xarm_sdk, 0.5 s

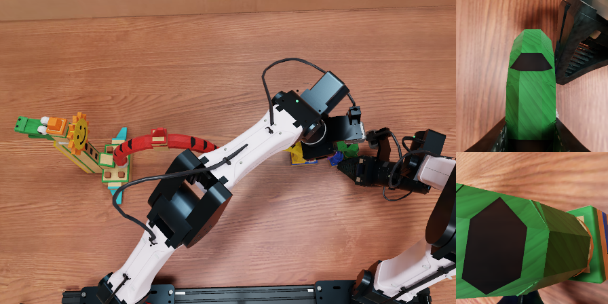R 293 -243 27, 38 69 -62, 14 -71 -69, 0. L 324 -197 92, 2 -50 -87, -100 -4 0, 28. Camera 19 24 908, 34 1 -94, -2 -100 -1
right.set_servo_cartesian([292.8, -243.3, 26.6, -132.0, -21.4, -10.6])
right.set_gripper_position(0)
left.set_servo_cartesian([324.1, -196.9, 91.6, -180.0, -30.1, -87.6])
left.set_gripper_position(261)

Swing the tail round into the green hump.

right.set_servo_cartesian([298.0, -242.8, 26.4, -132.4, -21.9, -10.5])
left.set_servo_cartesian([322.5, -195.1, 83.8, -180.9, -28.9, -87.0])
left.set_gripper_position(0)
